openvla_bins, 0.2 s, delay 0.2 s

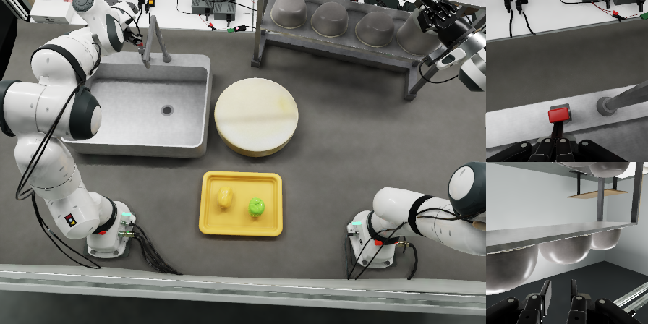R 547 -491 899, -55 -80 22, -83 51 -22, 26. L -445 -493 1219, 9 -6 99, 98 20 -7, 1. Camera 1220, 1 -35 -94

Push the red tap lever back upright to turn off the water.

128 128 128 128 128 128 76 128 128 128 128 128 128 1
